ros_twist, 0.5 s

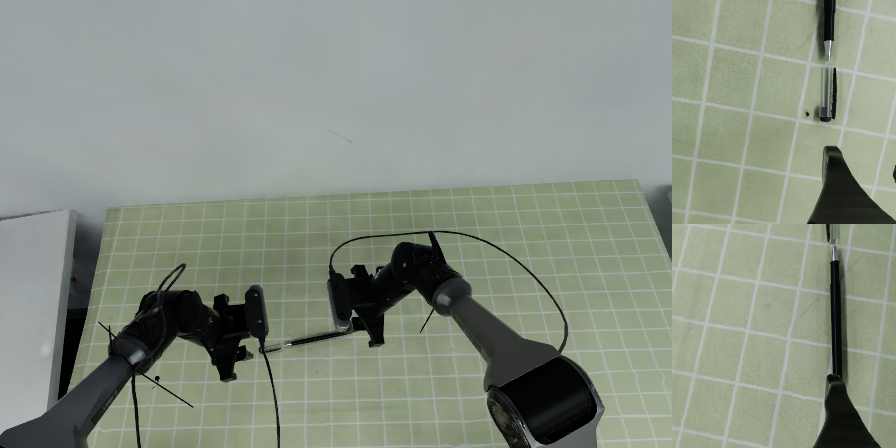R 324 -45 80, -10 48 -87, 99 16 -2, 31. L 284 141 77, 1 -26 -97, -99 -17 4, 32. Camera 74 -34 895, 48 0 -88, -4 -100 -2

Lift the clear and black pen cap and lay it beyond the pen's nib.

right_twist: {linear: {x: 0.001, y: 0.000, z: 0.002}, angular: {x: 0.00, y: 0.00, z: 0.00}}
right_gripper: {position: 0.032}
left_twist: {linear: {x: 0.001, y: 0.000, z: 0.000}, angular: {x: 0.00, y: 0.00, z: 0.00}}
left_gripper: {position: 0.032}
